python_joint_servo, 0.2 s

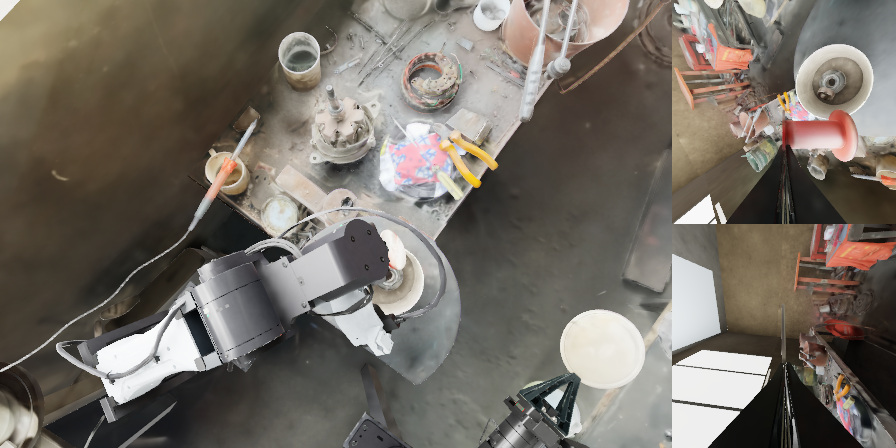R joints -7 40 25 20 0 85, 309 -270 315, 99 -13 8, 7 -10 -99, 3. L joints -28 92 129 -88 2 94, 295 67 405, 54 -33 -77, -65 42 -63, 2. Camera 240 96 982, 8 6 -99, 59 -81 0
right.servo_j([-0.129, 0.703, 0.428, 0.355, -0.003, 1.487])
right.gripper.move(0.003)
left.servo_j([-0.488, 1.600, 2.252, -1.541, 0.031, 1.633])
left.gripper.move(0.002)

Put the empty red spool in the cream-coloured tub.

right.gripper.move(0.000)
left.servo_j([-0.547, 1.661, 2.320, -1.561, 0.014, 1.590])
left.gripper.move(0.000)
